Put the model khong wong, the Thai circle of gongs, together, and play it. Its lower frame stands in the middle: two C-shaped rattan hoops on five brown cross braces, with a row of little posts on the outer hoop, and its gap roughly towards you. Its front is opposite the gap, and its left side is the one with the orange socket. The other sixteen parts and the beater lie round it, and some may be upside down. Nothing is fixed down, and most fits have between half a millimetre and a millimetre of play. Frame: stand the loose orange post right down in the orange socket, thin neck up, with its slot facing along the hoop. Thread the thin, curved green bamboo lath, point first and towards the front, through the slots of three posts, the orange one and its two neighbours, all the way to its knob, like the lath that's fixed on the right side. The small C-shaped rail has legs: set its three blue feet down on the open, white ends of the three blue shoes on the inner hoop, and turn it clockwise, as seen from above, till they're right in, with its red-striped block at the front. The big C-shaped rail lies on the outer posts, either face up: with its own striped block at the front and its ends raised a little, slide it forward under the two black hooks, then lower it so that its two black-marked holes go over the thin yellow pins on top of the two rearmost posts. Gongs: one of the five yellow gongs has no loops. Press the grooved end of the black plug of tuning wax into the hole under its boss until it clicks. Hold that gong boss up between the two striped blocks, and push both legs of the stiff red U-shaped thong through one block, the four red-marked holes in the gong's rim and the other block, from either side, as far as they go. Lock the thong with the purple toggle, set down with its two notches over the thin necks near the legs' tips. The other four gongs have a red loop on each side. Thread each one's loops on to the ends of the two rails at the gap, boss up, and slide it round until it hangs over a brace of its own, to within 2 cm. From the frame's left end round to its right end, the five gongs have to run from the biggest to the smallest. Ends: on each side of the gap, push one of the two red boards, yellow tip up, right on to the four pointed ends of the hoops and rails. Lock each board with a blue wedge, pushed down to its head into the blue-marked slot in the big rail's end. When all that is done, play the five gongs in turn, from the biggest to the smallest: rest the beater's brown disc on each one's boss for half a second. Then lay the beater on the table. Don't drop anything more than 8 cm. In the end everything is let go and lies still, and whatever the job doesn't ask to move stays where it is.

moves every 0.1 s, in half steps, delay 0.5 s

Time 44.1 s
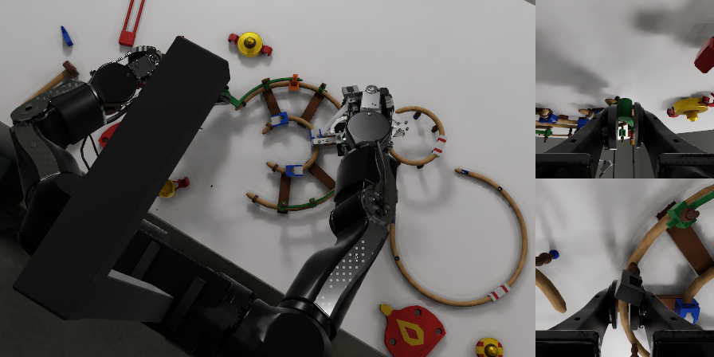C578 R542797327505600501401505490011e533720283 L481792353566575507490500599018e412731316

R473506497499492505490
R473506497499492505490
R473508497498492508490
R471508498498494508490
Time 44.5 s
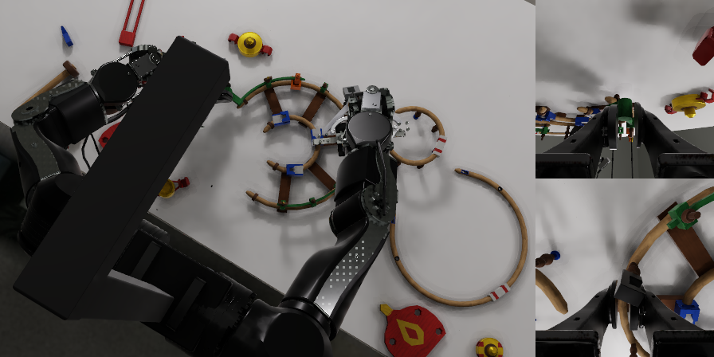C578 R542797327505600501401505490011e533720283 L482791353567574508489500599018e413731316

R469506499500494507490
R469506499500494507490
R473508497500494507490
R471508498500494507490
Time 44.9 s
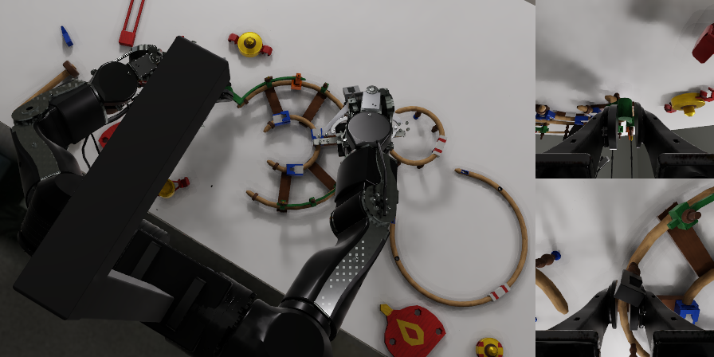C578 R542797327505600501401505490012e533720283 L482791354567574508489499599018e413731316

R471508498500494507490
R471508498500494507490 L496500498500500500509
R471506498500494507490 L492498498
R471506498500494507490 L492496498
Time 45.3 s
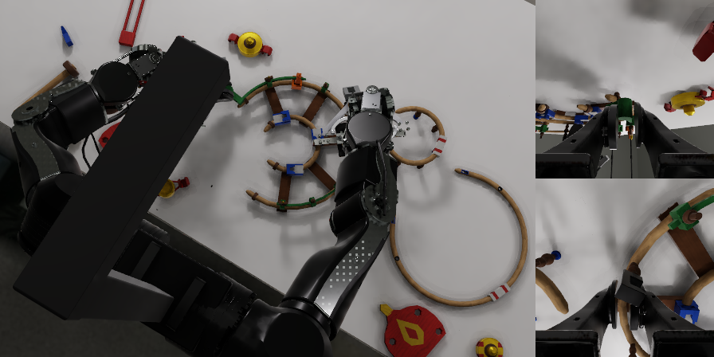C578 R542797327505600501401505490012e533720283 L482790354567573508488499599018e413731316

R471508498498494508490 L489496497e485480511
R471508498498494508490 L487500498e488482512
R469506499500494507490 L477510497500502512500
R469506499500494507490 L477514497500502512500
R473508497499496505490 L477514497499502510500
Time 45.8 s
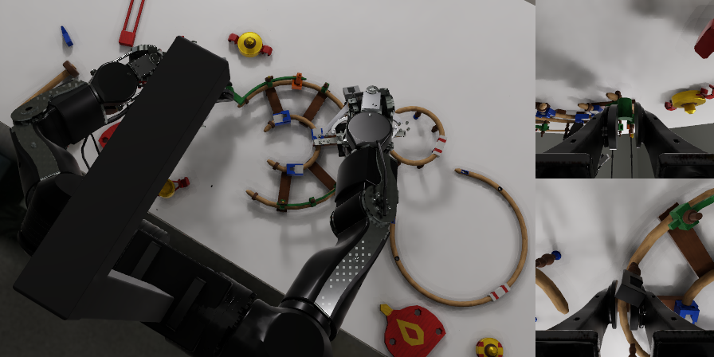C578 R542797327505600501401505490012e533720283 L483789353568572508489500599018e412731317

R473508497497496506490 L477514497498502508500
R471506498498496508490 L477514497500502507500
R469506499500494507490 L479512500500500507500
R471506498500494507490 L483512498500500507500
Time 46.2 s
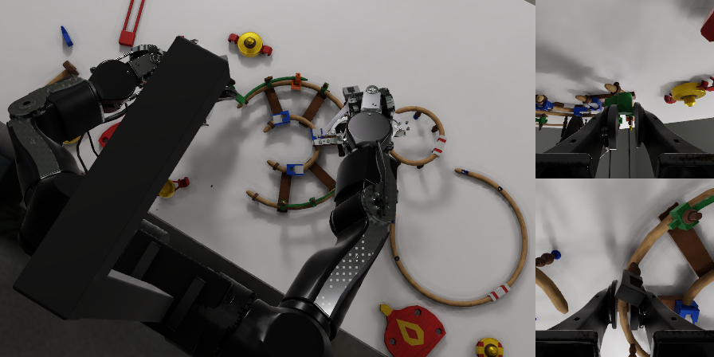C578 R542797327505600501401505489012e533720283 L484788354570571510487499599018e412729318

R473508497500496507490 L486512499500500507500
R473508497500496507490 L488508500
R473508497500496507490 L493506500
R473508497498496508490 L496504500
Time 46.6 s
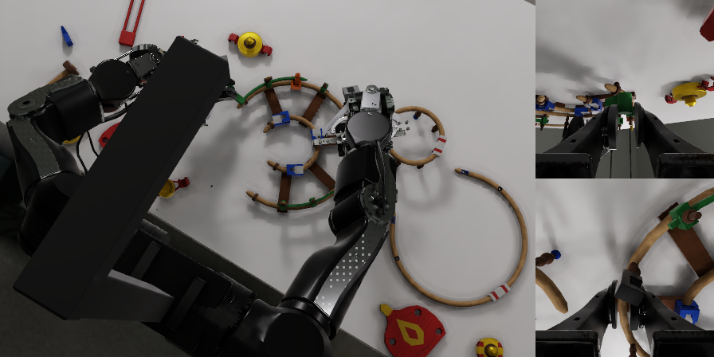C578 R542797327505600501401505489012e533720283 L484788353570571509488500599018e411729318

R473508497498496508490
R471506498500496507490
R471506498500496507490
R473508497500496507490
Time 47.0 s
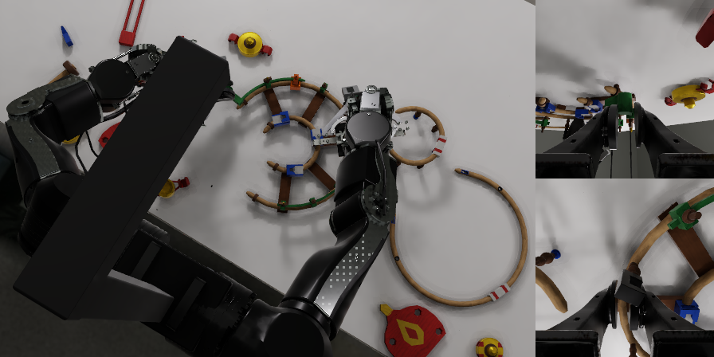C578 R542797327505600501401505489012e533720283 L483788353569572509488500599018e411729318

R473508497498496508490
R473508497498496508490
R471506498500494507490
R471506498500494507490
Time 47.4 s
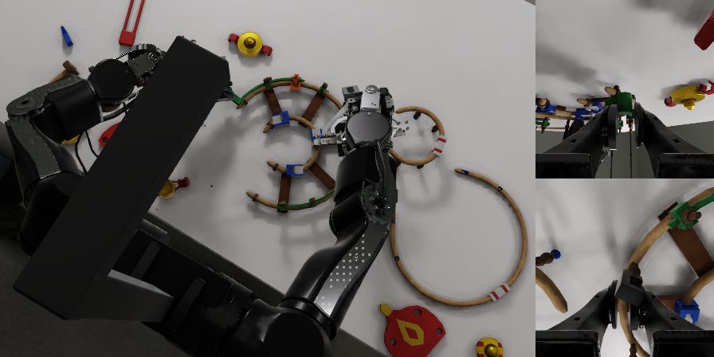C578 R542797327505600501401505489012e533720283 L482788353568573508488500599018e411729318

R473508497500496507490
R473508497498496508490
R473508497498496508490
R471506498500496507490 L505498504
